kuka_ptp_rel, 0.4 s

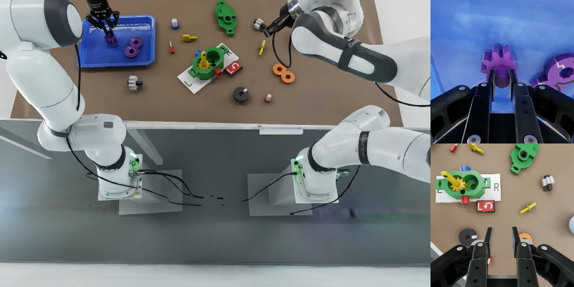R joints 35 -41 -5 -151 2 135 -11, 367 -177 263, 30 29 -91, 66 -75 -2, 30. L joints 1 12 0 -115 0 114 -3, 519 464 60, -26 -2 -97, 14 -99 -1, 20. Camera -281 14 1001, 31 -1 -95, 1 -100 1

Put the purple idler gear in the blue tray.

R: GRIP(30.6)
L: PTP_REL {A1 -0.02, A2 0.02, A3 -0.03, A4 -0.04, A5 0.00, A6 0.07, A7 0.02}
L: GRIP(0.0)
